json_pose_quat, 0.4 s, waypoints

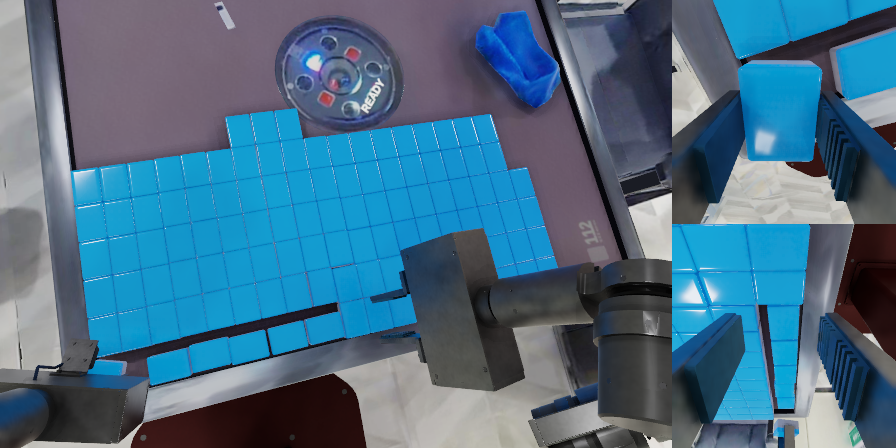R 357 -204 124, -1 31 -95, -100 -3 0, 41. L 342 146 68, -1 0 -100, -26 -97 0, 36. Camera 386 -45 653, 18 -21 -96, -18 -97 18
{"right": {"position": [0.357, -0.204, 0.124], "rotation": [0.109, -0.710, 0.687, 0.114], "gripper": 0.041}, "left": {"position": [0.342, 0.146, 0.068], "rotation": [0.002, 0.991, -0.132, -0.003], "gripper": 0.036}}

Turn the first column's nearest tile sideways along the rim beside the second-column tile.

{"right": {"position": [0.358, -0.204, 0.125]}, "left": {"position": [0.340, 0.142, 0.067], "rotation": [0.001, 0.841, -0.542, -0.001], "gripper": 0.000}}
